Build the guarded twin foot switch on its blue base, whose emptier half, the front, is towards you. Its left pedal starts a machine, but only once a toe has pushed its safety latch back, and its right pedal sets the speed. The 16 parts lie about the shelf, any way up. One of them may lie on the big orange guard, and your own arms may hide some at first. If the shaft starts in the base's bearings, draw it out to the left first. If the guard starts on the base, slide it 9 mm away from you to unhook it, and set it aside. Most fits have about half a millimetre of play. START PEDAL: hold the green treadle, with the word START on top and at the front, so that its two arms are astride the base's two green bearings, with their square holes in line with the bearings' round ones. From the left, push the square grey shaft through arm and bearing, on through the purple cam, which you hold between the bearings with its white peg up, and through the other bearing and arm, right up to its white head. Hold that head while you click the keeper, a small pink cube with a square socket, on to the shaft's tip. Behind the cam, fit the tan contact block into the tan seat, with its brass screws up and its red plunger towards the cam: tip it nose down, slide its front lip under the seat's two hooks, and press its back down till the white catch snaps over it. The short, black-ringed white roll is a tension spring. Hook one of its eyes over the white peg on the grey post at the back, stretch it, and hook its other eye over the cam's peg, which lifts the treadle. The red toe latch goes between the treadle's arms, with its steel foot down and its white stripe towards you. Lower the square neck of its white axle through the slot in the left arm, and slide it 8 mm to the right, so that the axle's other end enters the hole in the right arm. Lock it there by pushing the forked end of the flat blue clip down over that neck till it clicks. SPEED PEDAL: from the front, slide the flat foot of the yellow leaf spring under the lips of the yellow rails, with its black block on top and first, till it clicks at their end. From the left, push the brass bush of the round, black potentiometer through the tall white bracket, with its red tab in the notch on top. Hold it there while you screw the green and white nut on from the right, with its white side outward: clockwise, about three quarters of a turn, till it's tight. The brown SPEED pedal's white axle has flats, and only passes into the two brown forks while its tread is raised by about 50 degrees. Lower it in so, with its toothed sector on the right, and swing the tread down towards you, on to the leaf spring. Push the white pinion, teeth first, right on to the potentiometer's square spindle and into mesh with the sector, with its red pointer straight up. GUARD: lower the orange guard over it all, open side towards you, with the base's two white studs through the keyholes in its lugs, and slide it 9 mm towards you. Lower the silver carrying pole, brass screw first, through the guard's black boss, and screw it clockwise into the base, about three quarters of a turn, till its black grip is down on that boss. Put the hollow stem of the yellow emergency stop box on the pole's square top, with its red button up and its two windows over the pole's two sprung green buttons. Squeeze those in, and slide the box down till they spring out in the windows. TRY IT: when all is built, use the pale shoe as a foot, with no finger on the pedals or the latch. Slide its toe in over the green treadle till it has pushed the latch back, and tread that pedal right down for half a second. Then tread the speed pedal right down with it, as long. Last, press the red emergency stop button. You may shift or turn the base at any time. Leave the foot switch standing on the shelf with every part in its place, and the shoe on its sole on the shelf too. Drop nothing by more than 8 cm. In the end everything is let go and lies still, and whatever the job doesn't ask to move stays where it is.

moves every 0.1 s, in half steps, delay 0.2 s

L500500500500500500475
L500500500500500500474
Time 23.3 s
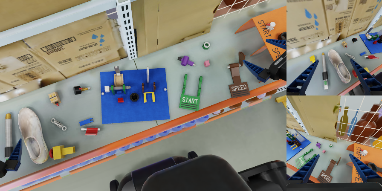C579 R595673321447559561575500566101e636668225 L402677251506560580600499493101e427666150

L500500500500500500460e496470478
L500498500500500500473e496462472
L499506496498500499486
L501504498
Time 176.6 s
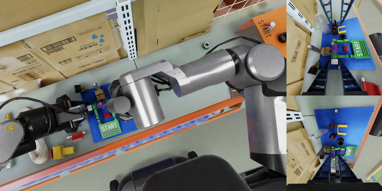C579 R482689281469594512530521407019e567626291 L460703279563569535530521407027e406629195

L503502499498500499473
L502500501500500500481
L502500501500500500481
L500500500500500500481
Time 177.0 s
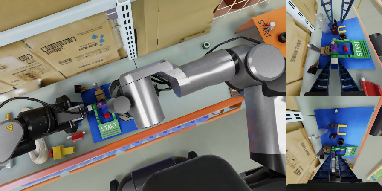C579 R482689281469594512530521407019e567626291 L460704279563569535530520407020e406629195

L504500501
L506500502
L510500503
L511500504
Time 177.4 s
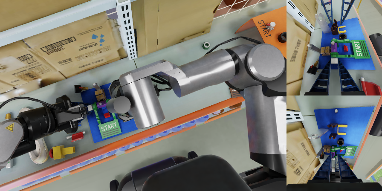C579 R482689281469594512530521407019e567626291 L460704279563569535530520407020e406629195

L508500502
L506500502
L506500502
L506500502
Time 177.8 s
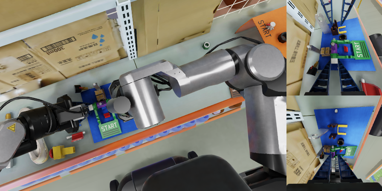C579 R482689281469594512530521407019e567626291 L461704279563569535530520407020e406629195

L506500502
L506500502
L506500502
L506500502
L506500502
L506500502
L506500502
L506500502
L506500502
L504500501
L500498500501500503490
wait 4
R527488515497502497500e524498503
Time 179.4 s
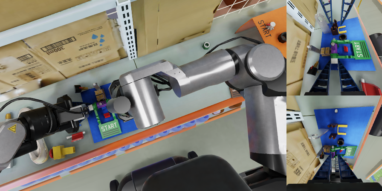C579 R482689281469594512530521407019e569626291 L461704279562570536530521407020e406629195

R576462538491504495500e572494506
R589456545490504497500e585492504
R548476528494504498500e548496500
R513496506
hold
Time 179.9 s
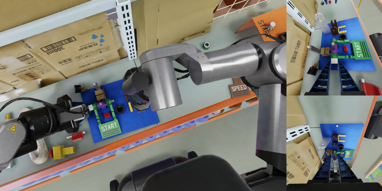C579 R495683288472596507529516406019e578625291 L461704279562570536530521407020e406629195

hold
hold
R503502503e506502500
R516510516498500499500e519506500
R537518537494502498500e538512499
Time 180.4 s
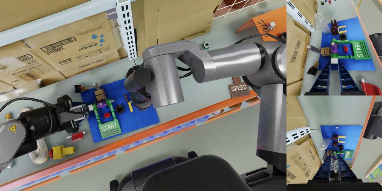C579 R495683288472596507529515406019e580625291 L461704279562570536530521407020e406629195

R557528553490504499500e556516496
R574536565488506498500e568518492
R593542571486506498500e576518486
R609546574488508498500e582516480
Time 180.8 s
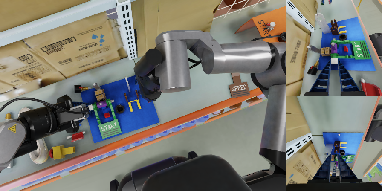C579 R503687295473596503530511405019e588627291 L461704279562570536530521407020e406629195

R623548574490508499500e584512474
R636550568490508499500e584508467
R643548564492510498500e579504462
R646542554494510498500e573498460
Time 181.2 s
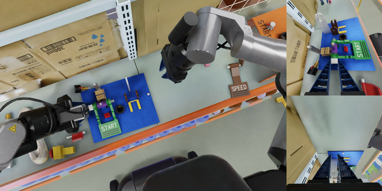C579 R529697311474596495528503404019e605629285 L461704279562570536530521407020e406629195

R641534544498510499500e565494460
R632528535501508498500e556490461
R612522523499506496500e542490467
R585514516501506496500e529490475
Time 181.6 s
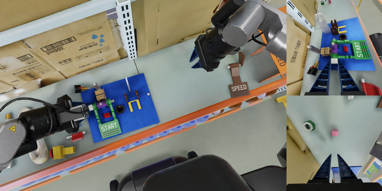C579 R553703320474596494524501403019e617629279 L461704279562570536530521407020e406629195

R552508508e517494485
R522504503e506498494
R504502501
hold
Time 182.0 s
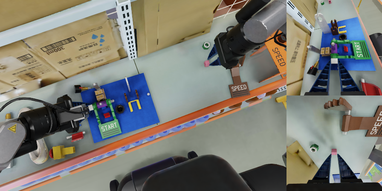C579 R568706323476597496521501402019e623627274 L461704279562570536530521407020e406629195

hold
hold
R500500500500500500519
R500500500500500500519
R500500500500500500511
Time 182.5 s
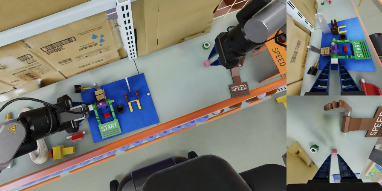C579 R568706323475597496521501402027e623627274 L461704279562570536530521407020e406629195

hold
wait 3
R500508500
R497514501498502499500
R498514499
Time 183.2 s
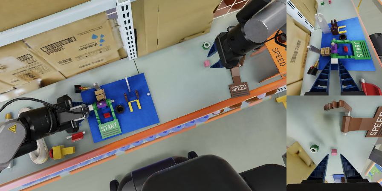C579 R568706323475597496521501402038e623627274 L461704279562570536530521407020e406629195

R496512499
R498512499
R499514497
R499514497
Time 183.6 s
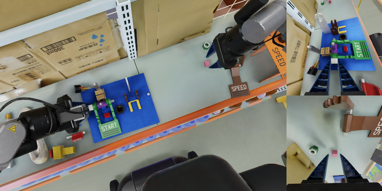C579 R567708323475597495521501402038e623628275 L461704279562570536530521407020e406629195

R498514499
R498512499
R499510497
R499508497
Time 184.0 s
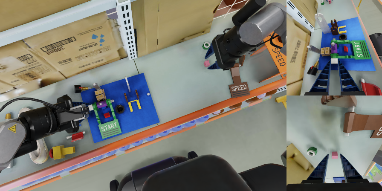C579 R567710323475597495520501402038e622629275 L461704279562570536530521407020e406629195

R499506497500500500462
R501504498500500500462
R501502498500500500476
R503502499500500500482
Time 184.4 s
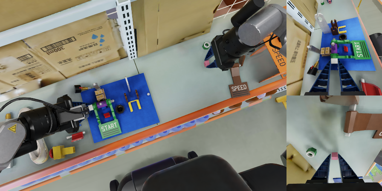C579 R567711323475597496520501402022e622630275 L461704279562570536530521407020e406629195

R503502499500500500482
R503502499500500500482
R501490498
R501478498
R499478502
R499488504
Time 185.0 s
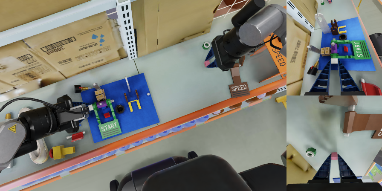C579 R567711322475597495520500402019e622630275 L461704279562570536530521407020e406629195

hold
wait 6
R488494498e494500505
R457478497499500504490e486498512
R411456495500498508490e472494523
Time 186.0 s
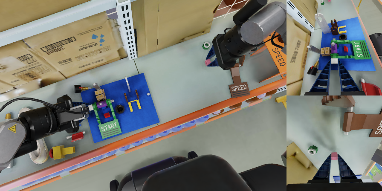C579 R567708323475597496520501402019e622628275 L461704279562570536530521407020e406629195

R374434486501496511490e459488531
R350412472503494511490e447480534
R340396456505492512490e439470535
R341384438506490508490e429460534
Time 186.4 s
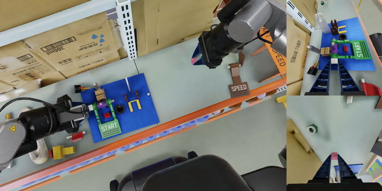C579 R548698320470595495519501402019e616626279 L461704279562570536530521407019e406629195

R352382422507490504490e421450530
R367388408510490503490e419442523
R390398403511490499490e421436513
R415414402514490496490e425434504
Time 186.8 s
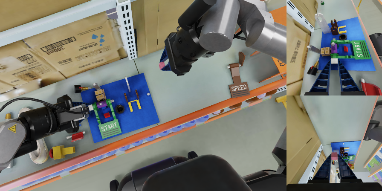C579 R514673305465594497523505403019e601617286 L461704279562570536530521407019e406629195

R436430411516492495490e432436496
R455446423514494494490e444444491
R472462443512496495490e457456489
R485480466508498496490e475474492
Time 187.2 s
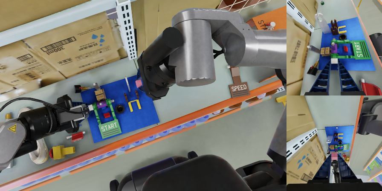C579 R502660288468595503526512404019e589607286 L461704279562570536530521407019e406629195

R494494486e489490496
R497502497
R500502500
hold
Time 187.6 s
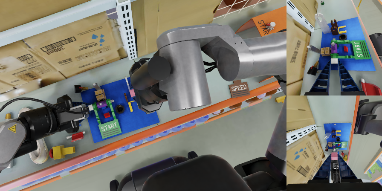C579 R499656282470595507527516405019e584602285 L461703279562570536530521407019e406629195

hold
R489522507e492508504
R463574524502504501490e472526514
R441642534503506499490e449552524
R438692525503502497490e433570525
R448706505503494497490e435578521
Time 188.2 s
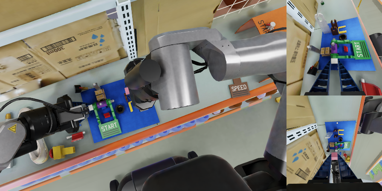C579 R491669287469594511525519405019e579607287 L461704279562570536530521407020e406629195

R467682485501490496490e446572512
R486622479499492496490e465552506
R498554487e485524502
R499514496
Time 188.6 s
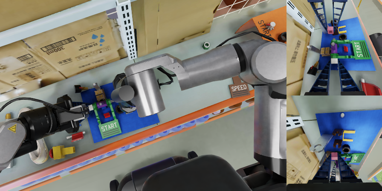C579 R483702287469595511529521407019e569618290 L461704279562570536530521407020e406629195

hold
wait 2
R496502499
R492502498
R490500497
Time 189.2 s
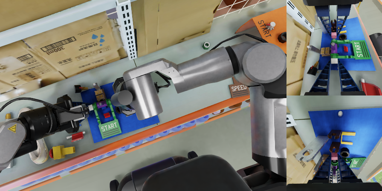C579 R482704286470595511530520407019e567620290 L461704279562570536530521407020e406629195

R490500497
R490498497 L502500501
R489498496 L506500502
R492498498 L506500502
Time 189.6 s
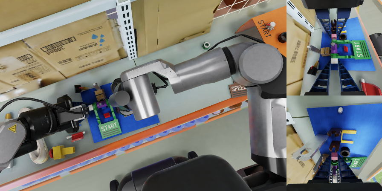C579 R481704286470595511530520407019e566620290 L461704279562570536530521407020e406629195

R492498498 L508500502
R489498496 L508500502
R487498496 L510500503
R483498493 L511500504
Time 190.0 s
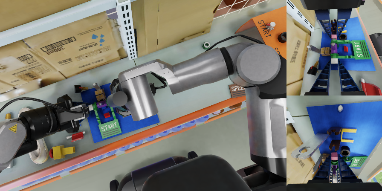C579 R480704286471595511530520407019e564620290 L461704279561570535530520407019e406629195

R482498492 L513500504
R478498491 L514500502
R476498490 L513500504
R472498489498498506490 L513500504
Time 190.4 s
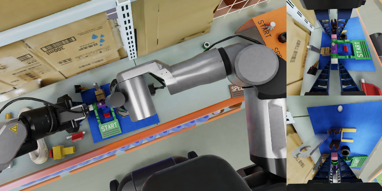C579 R480704286472595512529520406019e563620289 L461704279561571535530520407019e406628195

R470498489498498506490 L513498504
R470498489500496506490 L513498504
R470498489500496506490 L513500504
R470498489500496506490 L513500504
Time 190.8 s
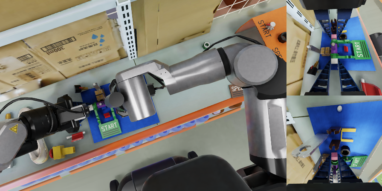C579 R480704286473595512529520406019e563620289 L461704279561571535530520407019e406628195

R483498493 L512498502
R483498493 L512498502
R483498493 L512498502
R483498493 L512498502
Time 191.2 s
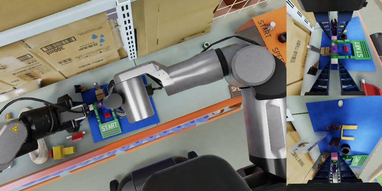C579 R479704285472595512529520407019e562620289 L461704279561571536530521407019e406628195

R483498493 L512498502
R483498493 L512498502
R483498493 L514498502
R483498493 L512498502
R483498493 L512498502
R483498493 L512498502
R490498497499498502490 L506500500
R500500500500500500490 L500500500500500500490
hold
R498500499500500500514 L502500501500500500514
R498500499500500500509 L502500501500500500510
R498500499500500500507 L500500500500500500507
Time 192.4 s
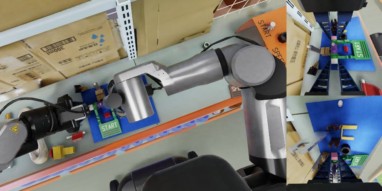C579 R479704285472595512529520406020e562620289 L461704279561571536530521407020e406628195

hold
L498504499
L496504499
R503490499 L495500496
R505484497 L491498495
R504482499 L488496492
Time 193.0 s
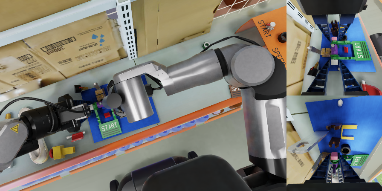C579 R479704285472595512529520406028e562620289 L461703280561570536530521407028e406628195

R503484499 L488496492
R503484499 L490498493
R504484499 L492500493
R504486499 L492500493
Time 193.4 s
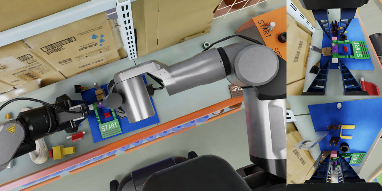C579 R479701285472595512529520406028e563618289 L460702279561570536530521407028e406627194

R503488499 L492500493
R503488499 L492502493
R502488501 L492502493
R502490501 L492502493
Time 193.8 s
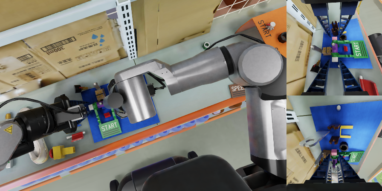C579 R480699284472595512529520406028e563617289 L459701279561570536530521407028e406627194

R503490499 L492500493
R504490499 L492500493
R504488499 L492500493
R503490499 L492502493
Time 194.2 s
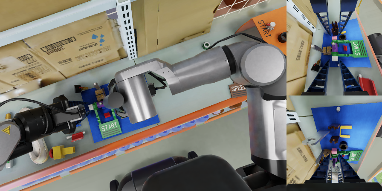C579 R480697284472595512529520406028e564616289 L459700278561570536530521407028e406626193

R503490499 L492502493
R502490501 L492502493
R502490501 L494502494
R502494501 L493504496
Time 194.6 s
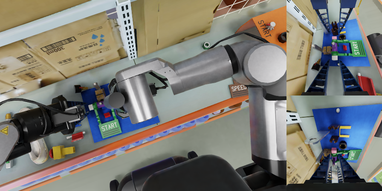C579 R481695284472595512529520406028e565615289 L458699278561570536530521407028e406626192

L495504496
L495504496
L495504496
L495504496
L495504496
L497504497
L499504497
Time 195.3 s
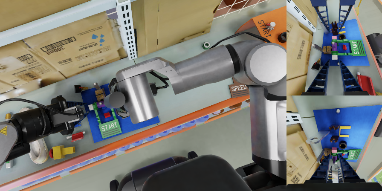C579 R481695284472595512529520406028e565615289 L458699277561570536530521407028e406625192

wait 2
L498502485500512508500e501494503
L493506454499538529500e504478508
L473506425498564552500e507462513
L442500417497572564500e509454511
